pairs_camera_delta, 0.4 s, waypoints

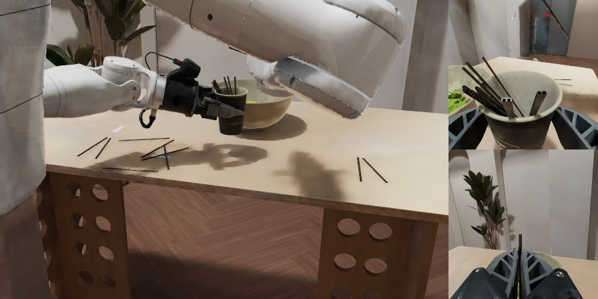R 74 -232 1069, -7 -36 93, 99 6 9, 3. L 20 -89 1122, 95 18 25, 16 38 -91, 63. Camera 450, 0 -92 -38

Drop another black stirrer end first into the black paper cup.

R: position x=-52 y=-28 z=+14 rotation rx=+9.7 ry=-7.0 rz=-3.9 grip=-3 | L: position x=+0 y=+0 z=+0 rotation rx=+0.0 ry=-0.1 rz=+0.0 grip=-10
